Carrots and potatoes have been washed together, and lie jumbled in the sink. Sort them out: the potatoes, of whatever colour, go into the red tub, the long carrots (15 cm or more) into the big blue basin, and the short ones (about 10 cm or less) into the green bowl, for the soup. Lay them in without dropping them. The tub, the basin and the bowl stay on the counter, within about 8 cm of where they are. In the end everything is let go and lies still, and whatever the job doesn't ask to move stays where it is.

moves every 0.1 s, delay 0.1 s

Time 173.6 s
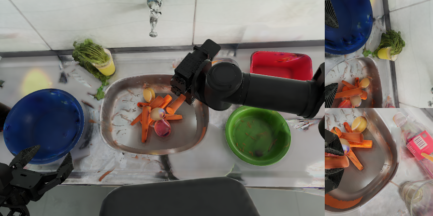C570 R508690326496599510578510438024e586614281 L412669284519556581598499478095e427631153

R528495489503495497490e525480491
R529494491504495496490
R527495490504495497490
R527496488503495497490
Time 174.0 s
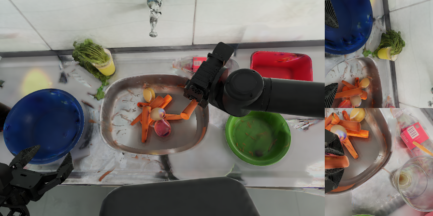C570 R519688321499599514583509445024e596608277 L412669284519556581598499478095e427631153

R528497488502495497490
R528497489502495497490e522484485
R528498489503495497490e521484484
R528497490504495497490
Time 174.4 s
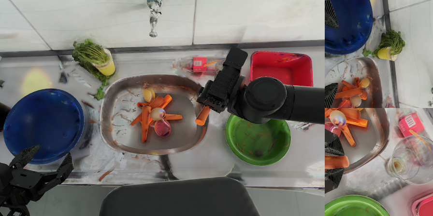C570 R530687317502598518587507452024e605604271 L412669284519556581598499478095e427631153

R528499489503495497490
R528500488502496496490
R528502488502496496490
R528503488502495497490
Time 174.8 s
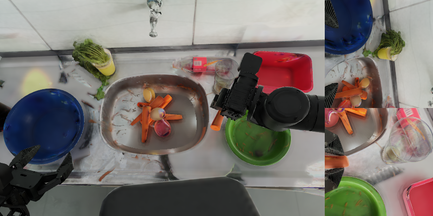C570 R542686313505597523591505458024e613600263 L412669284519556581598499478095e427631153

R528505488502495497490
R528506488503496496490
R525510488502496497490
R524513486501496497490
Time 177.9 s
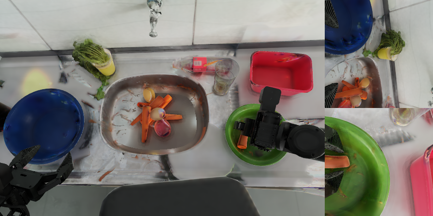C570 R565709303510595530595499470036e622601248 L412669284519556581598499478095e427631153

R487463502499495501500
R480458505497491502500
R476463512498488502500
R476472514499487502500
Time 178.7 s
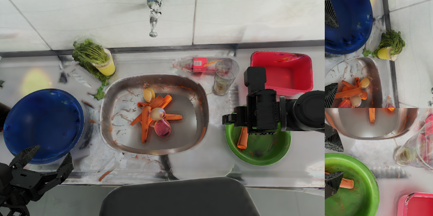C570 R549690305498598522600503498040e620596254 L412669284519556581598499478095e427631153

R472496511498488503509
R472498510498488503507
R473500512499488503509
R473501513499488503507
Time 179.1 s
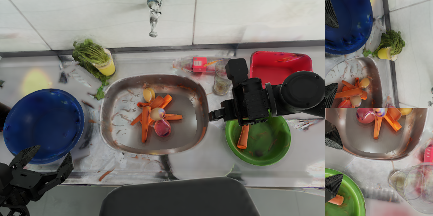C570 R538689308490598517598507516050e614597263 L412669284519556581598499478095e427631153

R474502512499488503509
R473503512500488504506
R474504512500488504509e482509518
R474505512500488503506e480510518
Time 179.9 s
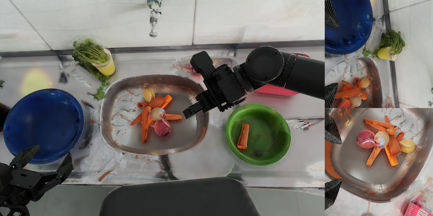C570 R517694316475596508585518549068e598602278 L412669284519556581598499478095e427631153

R476511509501488505509
R476512509500489504507
R476513508501489504500
R476513508501488504500e479512509
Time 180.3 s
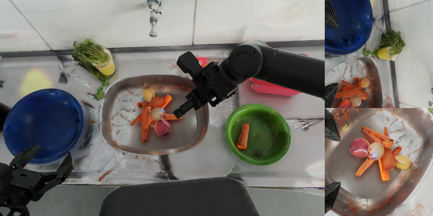C570 R507699319467594504574523563077e590604282 L412669284519556581598499478095e427631153

R477515506500490504500e479513507
R475515506501493504500
R477517505501495503500
R478517505500497502500
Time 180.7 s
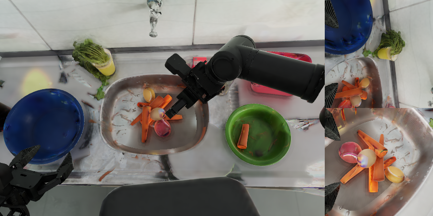C570 R498705322462592501564526573078e582608285 L412669284519556581598499478095e427631153

R487511503
R489510502
R490511504
R488511502
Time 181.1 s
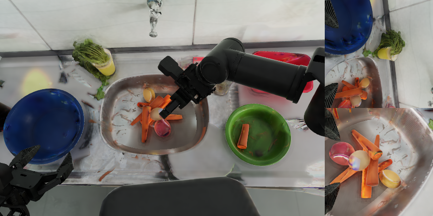C570 R493710324461592500562526574078e576611287 L412669284519556581598499478095e427631153

R491508502
R493507501
R495506501
R496506501
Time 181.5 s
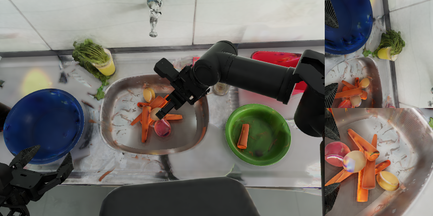C570 R489714324461592500562526574078e572613287 L412669284519556581598499478095e427631153

R496505501
R496504501
R496504501
R496504501
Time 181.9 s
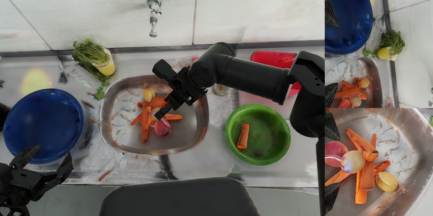C570 R488716324461592500562526574078e570614287 L412669284519556581598499478095e427631153

R497504500
R498502500
hold
hold
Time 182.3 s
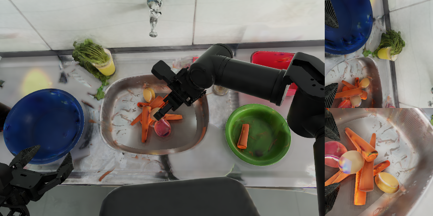C570 R487717324461592500562526574078e568615287 L412669284519556581598499478095e427631153

hold
R496508501
R492517502
R490523499
R489524499
R490523499
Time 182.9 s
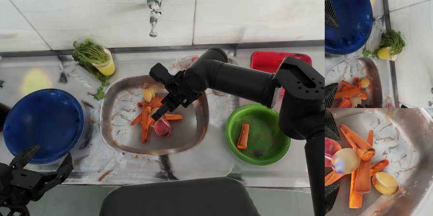C570 R484723325461592500562526574078e563618287 L412669284519556581598499478095e427631153

R491522498
R493517498
R494513498
R497506500500500500460
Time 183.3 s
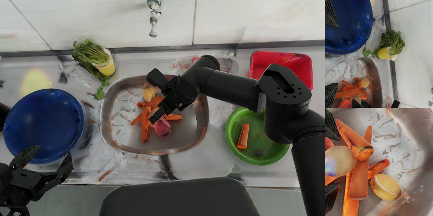C570 R481731325461592500562526574078e557621286 L412669284519556581598499478095e427631153

R499502499500500500460
R500501500500500500460
R500501500500500500460
R500500500500500500460
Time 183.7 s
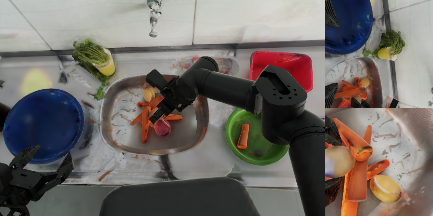C570 R481732325461592500562527574059e556622285 L412669284519556581598499478095e427631153

R500500500500500499460
R500493500
R500485500e508499500
R499472501e515495501
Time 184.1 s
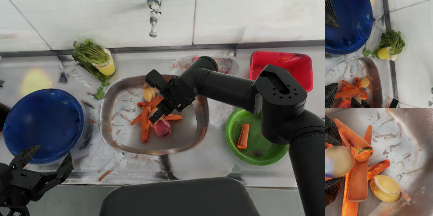C570 R481731324462593500562526574059e556621286 L412669284519556581598499478095e427631153

R498464502
R498461502
R500460504
R500475503
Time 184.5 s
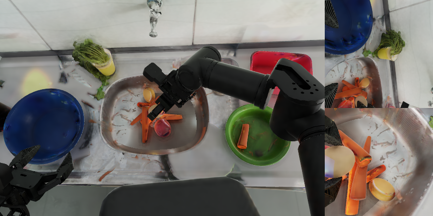C570 R481718324462592499562526574059e561618287 L412669284519556581598499478095e427631153

R500490504
R500498501
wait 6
R503485498 L501501503
R506471496 L503502506
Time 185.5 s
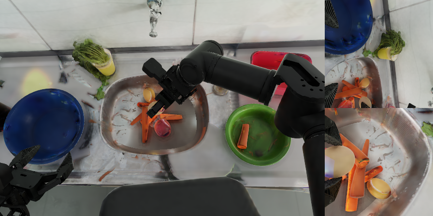C570 R481713324462592500562526574059e564616287 L412669284518556581598499478095e426631153

R514467496 L504503510e480497504
R521471493501502500490 L505504512e474495506
R517483495 L504505507
R520487494501503500490 L506505508499501500495
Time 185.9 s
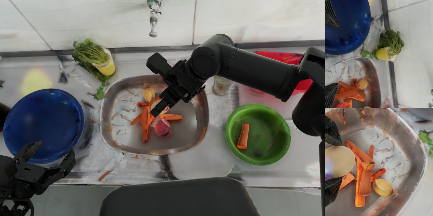C570 R486702322462592500563526573059e573612287 L413670288518555581598499479095e420631154

R526486489501504500490 L506506512499500500495e479503512
R524490492500503500490e526504487 L506504511e478499510
R526493493500505500490e525506485 L506506510498500500495
R529492490500507500490 L507508512497500501500
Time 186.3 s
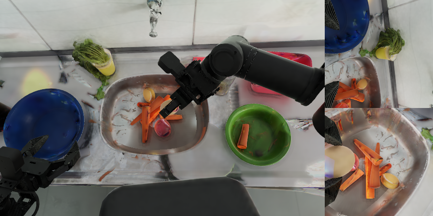C570 R495696319462592503566525570059e583612283 L415672292518557580598499479090e414632158

R529495491500506499490 L508504513498501501500
R529495493500506500490 L509504512498500500500
R532494492500507500490 L509506513497499500500e485512524
R531496495500507499490 L509504512497500500500e485509522
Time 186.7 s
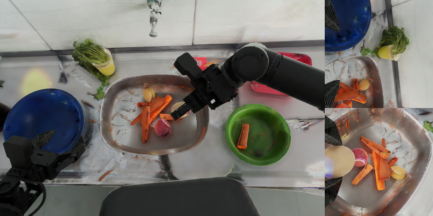C570 R506693315462592506572526564059e594612277 L417675296517560578598499480088e409637165

R531496496500507500490 L507505511497500501495
R534495497501507500490 L509506513497500501495
R532497498501506499490e521500479 L510504512497500501500
R530497498500507500490e519500479 L510504512497500501500
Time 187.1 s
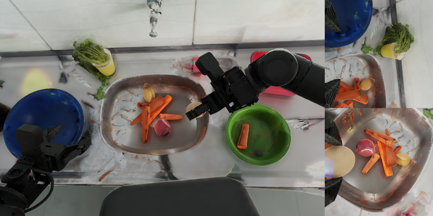C570 R519691315463593510578525557059e605609270 L420678300515565574598499481084e405642175

R533497498500508500490 L511505512497500501500e495512527
R531498500500506499490 L510504511e493507522
R530496502500506500490 L509505510497500501495
R534495503500507500490 L512507509496499501495
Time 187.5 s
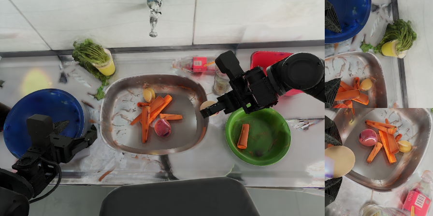C570 R530690315464593513583525550059e612608262 L424680304514569571598499482083e403647185

R532496505501507500490 L511502511498499500500e498508524
R530496506501507500490 L513504510497500499500e496505523
R533496507500507500490 L510507510496499501500
R530496508500506500490 L511505509
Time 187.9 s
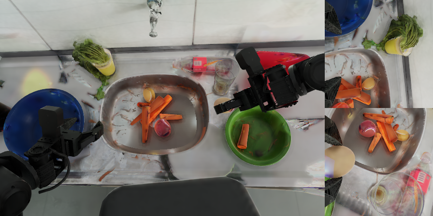C570 R542688317465592517587525543059e617604256 L428683307512573567599499483078e404651195

R531496511501507500490 L514504509498500500495e505507520
R532495514501508500490 L513507507496499501495e507508525
R530496513501507499490e504499491 L511505507497500501500
R528496514501506500490e503501494 L513505507497500500500
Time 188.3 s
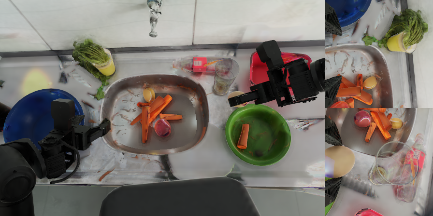C570 R554686322466592521590525534059e620601252 L432686310510576564599500484074e407655204

R530497515500507501490 L515507506496499500500
R528498514500507500490 L513506505497500500500e496499516
R526497517501507500490 L513506505497500501495e496498515
R528496520501507501490 L513508504496499502495
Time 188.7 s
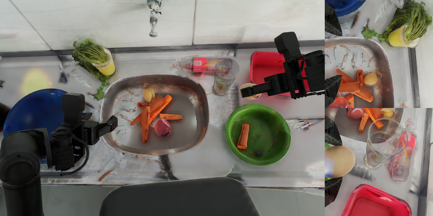C570 R564684329467591524593526526059e621601251 L437688312509579561599500485073e408657211

R526497518501506500490 L514507504497500500500
R523498521501506500490 L515506503497500500495e491495513
R523498524500507501490 L514507503496499501500e486492516
R521498522501506501490 L511508501496500502500
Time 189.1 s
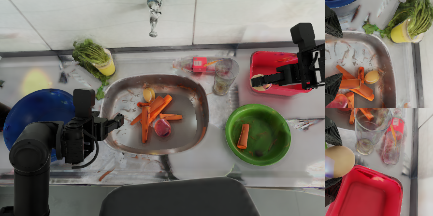C570 R574684337469591527595527518059e620601252 L443691314508582557599500487068e407656217

R519500523501506501490 L513507501496500501500
R520503526501507501490 L515507502496499501500e492494516
R517503523501506501490 L514506502497500500500e487491514
R515507522501505501490 L511507500497501502495
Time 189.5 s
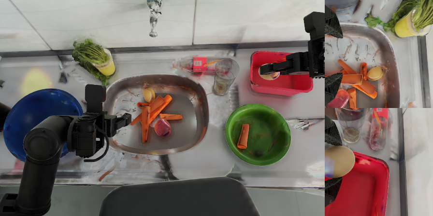C570 R582684347470590531595529510059e617602257 L448694315506585552599500488066e405654223

R517512526500504501490 L514508500496499502495
R514511522500504501490e485510519 L515506501497499501500e496494515
R509515521e484511518 L515506501497500500500e492492516
R508523522 L512508500496500502500
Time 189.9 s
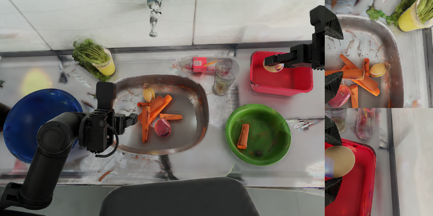C570 R588688356471590533595530505059e612604264 L453696315504587548599501489062e404653228

R506522516500501500490 L512507500496500501500
R503523514 L514507500497500500495
R505530512 L514508500497499501495e500495514
R503528507 L513507499497499501500e495492515
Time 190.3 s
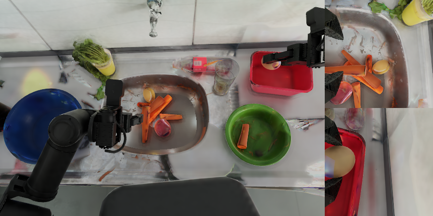C570 R591698363470589534595530504059e605608270 L458699315503590544599502490059e406653232

R500524504 L509507500498500502500
R501524504 L510508500498500501500
R501520500 L512509499
R500513499 L511508500498499501500e499496510
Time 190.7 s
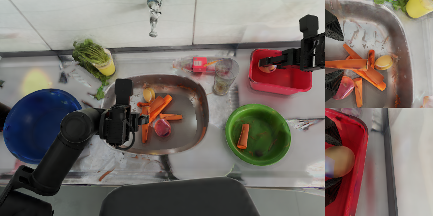C570 R591707365470589534595530504059e598611275 L462703315501591541600503491057e406652237

R500507500500500500514 L512509499e497494511
R501505499500500500510 L509510501
R502499497499500499508 L508511500
R504492496 L509511500
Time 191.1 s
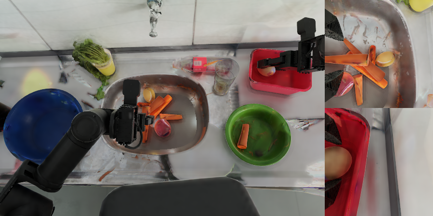C570 R591710365470589534595531503066e597612275 L466706315500592539600504491057e407651240

R506478494 L508512501e501498504
R509470492 L507513501e499497505
R510477495 L502508502
R508481496 L501506502
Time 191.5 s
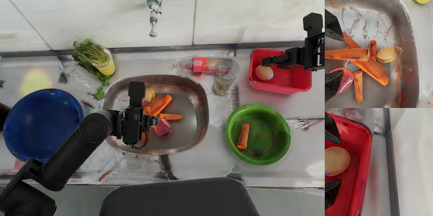C570 R592701363470589534595530503068e603609272 L470711316501592539600503491057e408651241

R505482494 L501505503
R507481496 L502505502
R507485496 L502504501
R505488497e505500494 L502503501
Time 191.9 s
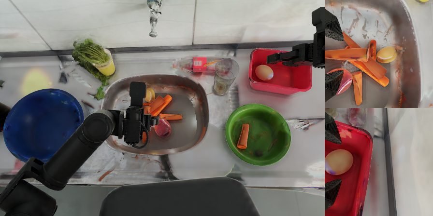C570 R594694361470589534595530503068e607606269 L470713316500592539600503491057e408651241

R503493498e502503496 L501502500e496496504
R501496498 L501502501e495495505
R502497497 L499501501
R504495498 L500501501
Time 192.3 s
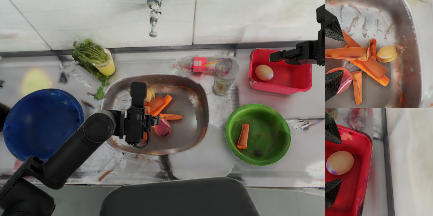C570 R595691361470589534595530503068e608606268 L470714317500592539600503491057e407650242

R503495498 L499502501
R503495498 L499502501
R503495498 L499502501
R503495498
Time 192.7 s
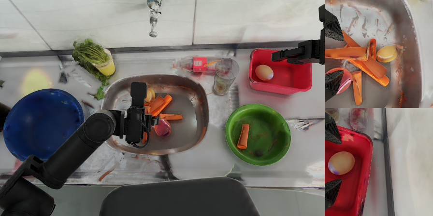C570 R595689360470589534595530503068e609605268 L470714317501592539600503491057e407650243

R502497499
R503499499 Le496496504
R502500499 Le496496504
R502501499
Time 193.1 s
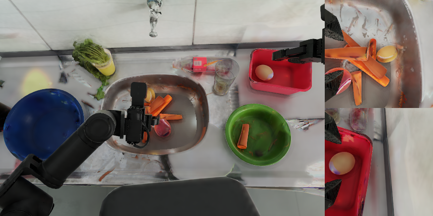C570 R595688360470589534595530503068e609605267 L470715317500592539600503491057e407649243

R502501499
R502501499
R502501499
hold
hold
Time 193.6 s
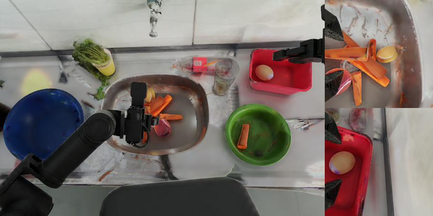C570 R596688360471589534595530503068e609605267 L470715317500592539600503491057e406649243

hold
hold
L499509502
L498517505
L497522506
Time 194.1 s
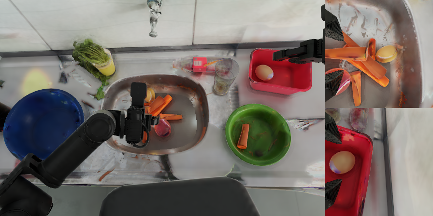C570 R596688360471589534595530503068e609605267 L470717318501592539600503491057e406649243

L499522507
L500520507
L500518507
L501514506
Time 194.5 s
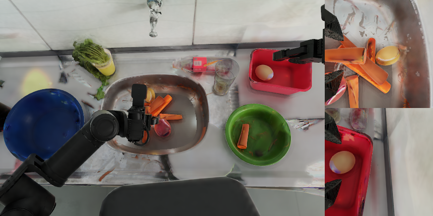C570 R596688360471589534595530503068e609605267 L469725321501592539600503491057e408650244

L501511504
L501505502500501500460
L501502500500501500460
L500500501500500500460
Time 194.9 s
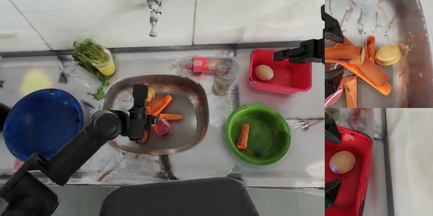C570 R596688360471589534595530503068e609605267 L469729322501592539600503491040e409650245

L500500500500500500470
L499500500500500500470
L500501500500500500470
L500493500
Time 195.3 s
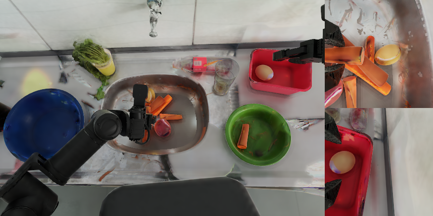C570 R596688360471589534595530503068e609605267 L469729322501592539600503491032e409650245

L499485500
L500473501
L500465503
L501461504
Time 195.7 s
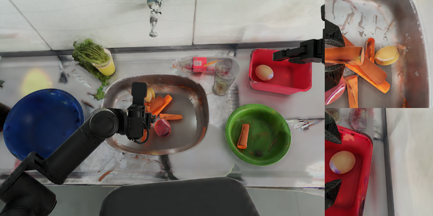C570 R596688360471589534595530503068e609605267 L469722321501592538600503491032e408649245

L500461504e500498504
L500476504e501500502
L502491503
L502499499
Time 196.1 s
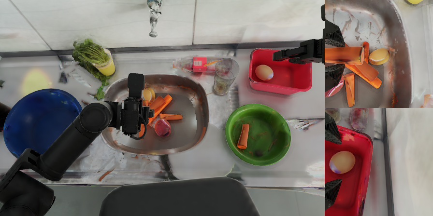C570 R596688360471589534595530503068e609605267 L469710322501592539600503491032e407648247

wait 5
R493498494 L495486498
R487495488 L490472495
R483494480 L480470494499502502490
R481493475 L475474492497503502490
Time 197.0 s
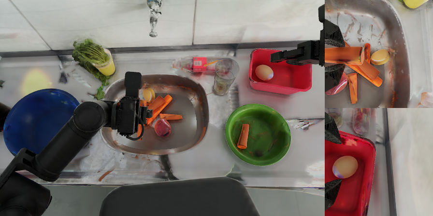C570 R592686357471589534595530503068e612605264 L467704319501593538599503490032e405646246

R489497483 L483485497e477479508
R491498485 L483489498498503502490e477474511
R486496483499499499500 L479488493495506503490
R483496480499498498505 L473484495495506503490
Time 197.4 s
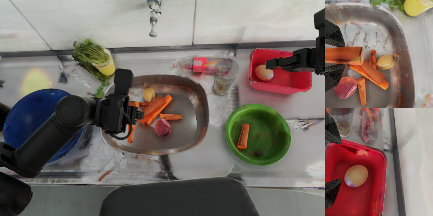C570 R586684349471590533595530503068e617606256 L460697316502595532599503485032e396638249

R482496480499499498505 L473485495494505503490
R481497479499499498506 L472487495494505504490e479467510
R481497480498498498500 L472487496494506503490e479464510
R480498481498498498500 L469486497495506503490
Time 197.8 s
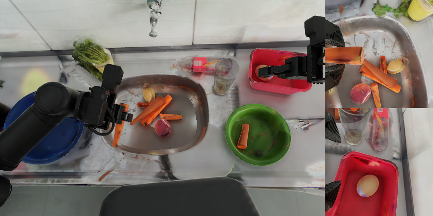C570 R579682340473591531596527505073e620605251 L451692311502597522597504475032e389628251

R480498483499498498500 L470487497494505503490
R479500481498498498500 L471488496493505502490
R478500481498498498500 L471488498494506502490e489470506
R477501482498498498505 L470489498494506502490e489468506
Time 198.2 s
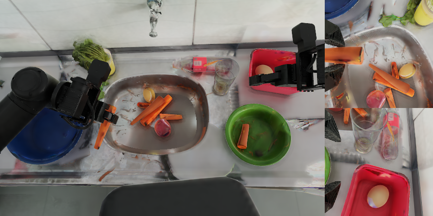C570 R570682333475592529597524506074e621605249 L440687308502599512594503465032e385619253

R477501483498498498505 L468487499494506503490
R476502484499498498505 L469489498494505502490
R475503485499498499500 L470490498494505501490
R475504484498498499500e496512502 L470491498494505501490e498479506
